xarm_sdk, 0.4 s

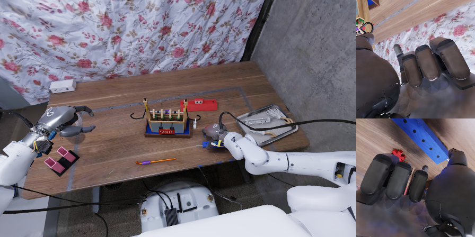R 424 -189 52, 0 0 -100, -99 15 0, 50, tips -50 -126 238, -50 -187 243, -20 -140 138, -1 -141 133, 16 -150 128. L 481 303 298, 27 -36 -89, 96 11 25, 39, tips -87 138 213, -87 190 218, -43 153 124, -25 150 119, -9 162 112. Camera 41 38 878, 56 -10 -83, -18 -98 0
right.set_servo_cartesian([424.5, -189.4, 52.3, -180.0, 0.0, -98.9])
right.set_gripper_position(451)
right.move_thumb(-50.5, -125.5, 238.5)
right.move_index(-50.0, -186.7, 243.1)
right.move_middle(-19.6, -139.8, 138.1)
right.move_ring(-0.9, -141.5, 132.6)
right.move_little(15.9, -149.6, 128.3)
left.set_servo_cartesian([480.6, 302.6, 298.0, 164.5, 22.0, 90.4])
left.set_gripper_position(349)
left.move_thumb(-87.3, 137.7, 213.5)
left.move_index(-86.8, 189.8, 218.4)
left.move_middle(-43.0, 152.8, 124.5)
left.move_ring(-25.1, 150.2, 118.7)
left.move_little(-8.7, 161.9, 111.6)

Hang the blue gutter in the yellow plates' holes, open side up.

right.set_servo_cartesian([423.4, -189.3, 34.9, -180.1, -0.1, -98.8])
right.set_gripper_position(477)
right.move_thumb(-50.3, -126.1, 238.4)
right.move_index(-49.7, -185.9, 243.0)
right.move_middle(-19.6, -139.9, 138.0)
right.move_ring(-0.8, -141.4, 132.8)
left.set_servo_cartesian([480.7, 302.8, 298.1, 164.5, 22.0, 90.4])
left.set_gripper_position(366)
left.move_thumb(-87.3, 137.9, 213.4)
left.move_index(-86.5, 189.3, 218.3)
